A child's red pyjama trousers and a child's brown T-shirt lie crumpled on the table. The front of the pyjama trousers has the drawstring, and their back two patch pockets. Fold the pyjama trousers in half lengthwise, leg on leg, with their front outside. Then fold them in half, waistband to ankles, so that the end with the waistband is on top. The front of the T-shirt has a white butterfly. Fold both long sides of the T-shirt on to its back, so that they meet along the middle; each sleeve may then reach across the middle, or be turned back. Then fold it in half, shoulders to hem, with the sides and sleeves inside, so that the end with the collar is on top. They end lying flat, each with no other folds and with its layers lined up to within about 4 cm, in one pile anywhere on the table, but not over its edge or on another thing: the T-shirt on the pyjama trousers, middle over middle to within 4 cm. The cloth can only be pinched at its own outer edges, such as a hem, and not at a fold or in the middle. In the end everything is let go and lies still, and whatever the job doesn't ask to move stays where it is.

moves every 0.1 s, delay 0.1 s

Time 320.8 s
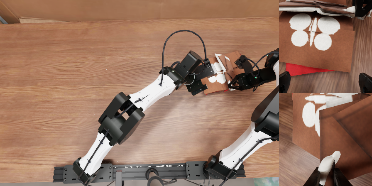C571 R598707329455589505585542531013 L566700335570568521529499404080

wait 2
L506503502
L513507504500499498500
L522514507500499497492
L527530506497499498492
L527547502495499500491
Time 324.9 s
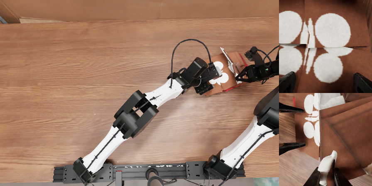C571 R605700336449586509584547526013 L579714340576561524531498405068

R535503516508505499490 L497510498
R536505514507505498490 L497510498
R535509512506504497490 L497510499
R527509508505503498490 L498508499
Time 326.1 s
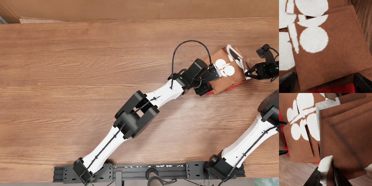C571 R617702341451585518586544525013 L580716338575562523530499405068

R504501502 L498503502
R502501502 L498503502
L498503502
L498503502
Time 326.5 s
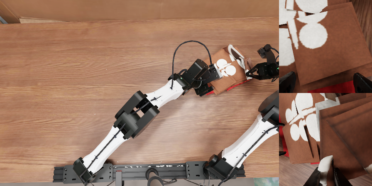C571 R618702342452586519587543525013 L580716338575562522530499404068

L498503502
L498503502
L498502502
L498502502
L498502502
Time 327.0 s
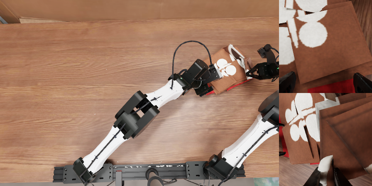C571 R618702342452586519587543525013 L580716338575562522530498404068

L498502502
L498501502
L498501502
L498500502
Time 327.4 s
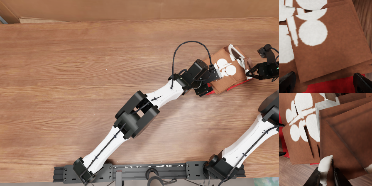C571 R618702342452586519587543526013 L580717338575562522530498405068

L498500502
L498500502
R497501498499498500490 L497492501
R494503496498496500490 L496484501
R488505493496493500490 L493472499
R483507491495490501490 L490460497
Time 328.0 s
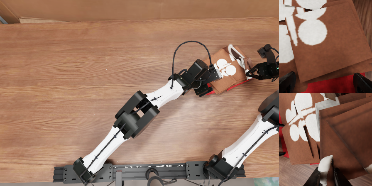C571 R618703341452586519587543526013 L579717337574564521530497405068

R478509490494490501490 L482453495501499499500
R473510490494490501490 L479439496505499496500
R468510488494491501490 L474431495507500495500
R463509487494491500490 L475422497509501493500
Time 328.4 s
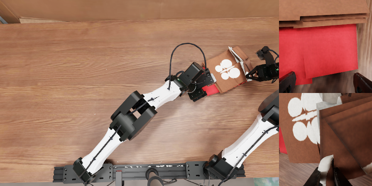C571 R617707339453587512586542528013 L568721330565574515532491406068

R463501488496492499490 L477414498512502492500
R464493488497493498490 L478411498513503491500
R465493488497494497490 L490421503513503490500
R465496487496495498490 L501432508513503490500
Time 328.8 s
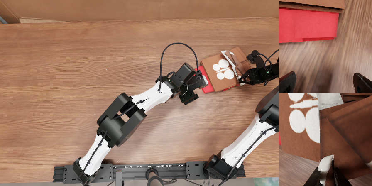C571 R611709337456589508586539531013 L557712325563576515532492406068

R464497486495496498490 L507443510512503490500
R464498485494496498490 L507446509511502490500
R469497487495497499490 L508445510511502490500
R475496489496497501490 L509444511511502489500
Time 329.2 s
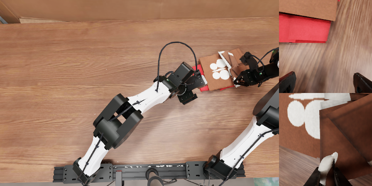C571 R605710335460591505587537532012 L557711325563576515531493405068

R480496491497497502490 L509446511511502489500
R481496491497497502490 L508455509509501491500
R481496491497497502490 L505470504505501494500
R481496491497497502490 L504485501502501497500
